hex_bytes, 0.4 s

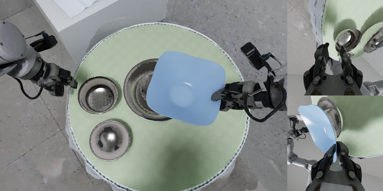R 185 551 196, -65 73 21, 70 68 -23, 1. L -225 620 258, 31 95 5, 94 -31 13, 32. Camera 715, 0 94 34, 100 0 0

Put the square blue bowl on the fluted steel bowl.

87868F92A7FF7FB7D5FFF7B28038108047F0845BBF
